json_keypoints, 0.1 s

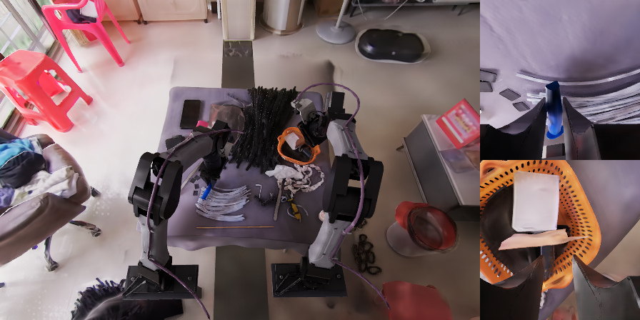R 462 -279 101, 52 23 -82, 60 -79 16, 29. L 321 88 31, 2 0 -100, -40 -92 0, 16. Camera -86 -23 886, 51 1 -86, -1 -100 -1
{"right": {"points": [399.6, -306.8, 199.6, 447.8, -260.3, 97.1, 476.8, -298.7, 104.9]}, "left": {"points": [318.9, 88.7, 151.4, 313.7, 72.0, 31.4, 328.0, 104.6, 31.5]}}

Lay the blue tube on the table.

{"right": {"points": [399.7, -306.9, 199.6, 448.0, -260.5, 97.1, 476.6, -298.4, 104.8]}, "left": {"points": [326.4, 85.1, 176.7, 330.3, 73.1, 56.9, 338.3, 91.4, 57.0]}}
